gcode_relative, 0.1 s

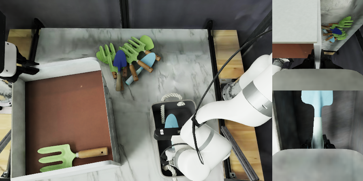R -265 -226 89, 19 3 -98, 10 -99 -1, 22. L -40 244 395, 11 -63 -77, 98 18 0, 11. Camera -333 -72 1007, 34 0 -94, 1 -100 0

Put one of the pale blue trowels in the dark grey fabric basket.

T1 G91 G1 X1.1 Y-0.5 Z-10.5 A0.0 B0.0 C0.0 S0.0
T2 G91 G1 X0.0 Y0.0 Z0.0 A0.0 B0.0 C0.0 S0.0
